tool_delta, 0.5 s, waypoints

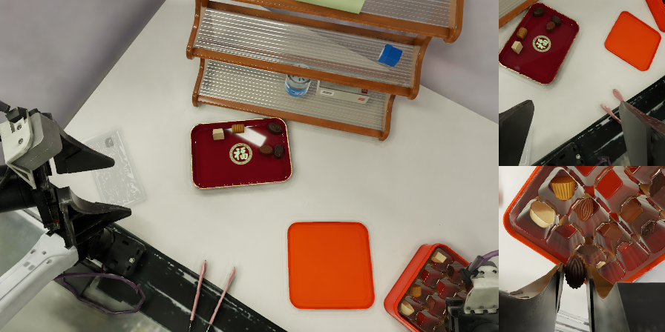R 374 653 -128, 4 95 32, 100 -6 7, 21. L -193 442 96, 84 44 33, 46 -24 -85, 86. Camera 761, 0 96 27, 100 0 0

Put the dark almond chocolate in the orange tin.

R504488501507503500494 L500500500500500500500
